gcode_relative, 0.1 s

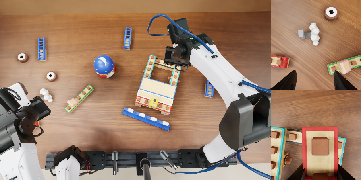R 405 -146 128, 34 -4 -94, -15 -99 -1, 31. L 195 377 190, 48 30 -82, 53 -85 0, 43. Camera 61 29 780, 30 -1 -95, -2 -100 0

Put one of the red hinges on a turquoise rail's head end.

T1 G91 G1 X1.2 Y-6.1 Z-1.7 A0.0 B-0.1 C-1.3 S0.0
T2 G91 G1 X0.0 Y0.0 Z0.0 A0.0 B0.0 C0.0 S43.6
